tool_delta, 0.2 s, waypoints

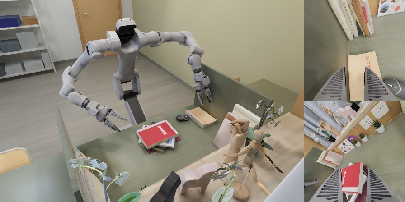R -184 756 843, 86 40 -31, -50 75 -43, 73. L 412 789 1134, 32 87 -37, -90 16 -40, 56. Base. Camera 948, 0 56 83, 100 0 0

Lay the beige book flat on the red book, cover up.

R500500500500500500501 L490511524501493499499 B500500500
